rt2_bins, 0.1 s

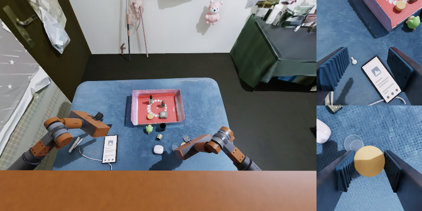R 315 -143 79, 32 17 -93, 47 -88 1, 37. L 407 271 155, 43 -26 -86, -52 -85 0, 52. Base. Head 0 57. Camera 63 2 857, 54 -1 -84, 0 -100 1

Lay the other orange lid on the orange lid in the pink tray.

0 144 142 128 128 128 128 255 128 128 128 128 128 128 103 128 128 128 128 128
